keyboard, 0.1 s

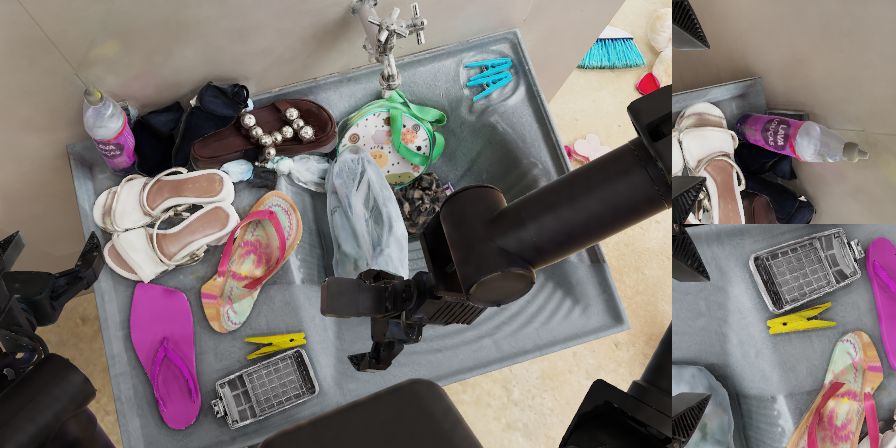R 28 944 97, -39 92 -4, 4 5 100, 94. L -403 861 226, 1 58 82, 100 -1 -1, 103. Camera 1010, 0 96 27, 100 0 0

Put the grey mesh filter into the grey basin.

R> a12 r1 s10 q3 j1
